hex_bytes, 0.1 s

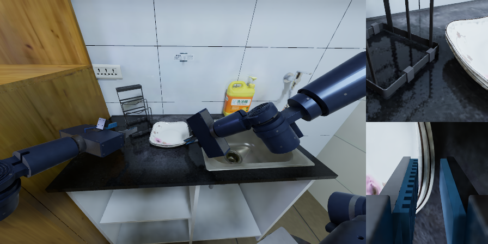R 23 346 406, -53 70 48, 52 72 -47, 12. L -227 273 401, 32 27 91, 94 -1 -33, 92. Base. Head -23 31. Camera 572, 1 52 85, 100 -1 0

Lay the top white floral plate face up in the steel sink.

8017F17FF800800800FFF800800800800800800013800800800800800
